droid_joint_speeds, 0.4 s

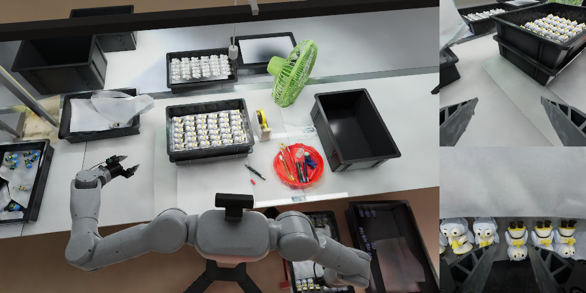R joints 60 31 -146 -54 66 6 2, -121 -525 -220, -15 -14 -98, 13 -98 12, 35. L joints 152 -22 -137 -83 -54 4 -52, 355 495 177, 70 -42 -57, -51 -86 1, 78. Camera -139 28 1305, 47 3 -88, 5 -100 0

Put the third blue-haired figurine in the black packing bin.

[-0.63, -0.97, 0.07, -1.25, 0.57, -0.27, -0.44, 0.33, 0.00, 0.00, 0.00, 0.00, 0.00, 0.00, 0.00, 0.00]
